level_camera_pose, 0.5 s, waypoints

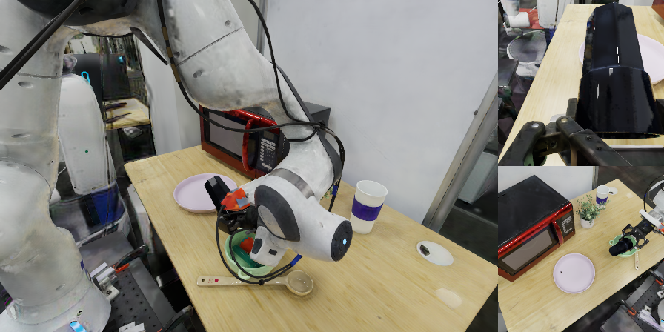R -42 449 537, -57 41 71, 78 0 63, 74. Camera 598, 1 50 87, 100 -1 0
R489612384443541571578500563074

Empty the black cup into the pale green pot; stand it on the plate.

R487608391451564559577500563034
